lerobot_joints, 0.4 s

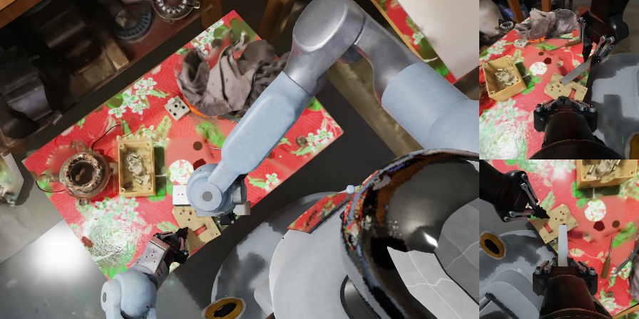R joints 7 84 -86 94 139 -40 64, 238 51 55, -9 -9 -99, 77 -63 -1, 26. L joints 79 -47 -12 -100 5 17 43, 275 166 17, 22 -53 -82, -93 -37 -1, 0. Camera 113 129 1287, 17 -13 -98, -62 -78 0
{"right_j1.pos": 7.0, "right_j2.pos": 83.7, "right_j3.pos": -85.5, "right_j4.pos": 93.6, "right_j5.pos": 138.8, "right_j6.pos": -40.4, "right_j7.pos": 64.2, "right_grip.pos": 25, "left_j1.pos": 79.3, "left_j2.pos": -47.1, "left_j3.pos": -12.1, "left_j4.pos": -100.5, "left_j5.pos": 4.9, "left_j6.pos": 16.6, "left_j7.pos": 42.8, "left_grip.pos": 0}

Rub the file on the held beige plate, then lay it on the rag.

{"right_j1.pos": 8.7, "right_j2.pos": 87.0, "right_j3.pos": -86.8, "right_j4.pos": 89.4, "right_j5.pos": 139.6, "right_j6.pos": -41.2, "right_j7.pos": 61.8, "right_grip.pos": 0, "left_j1.pos": 79.5, "left_j2.pos": -47.2, "left_j3.pos": -12.0, "left_j4.pos": -100.4, "left_j5.pos": 5.0, "left_j6.pos": 16.8, "left_j7.pos": 42.6, "left_grip.pos": 0}
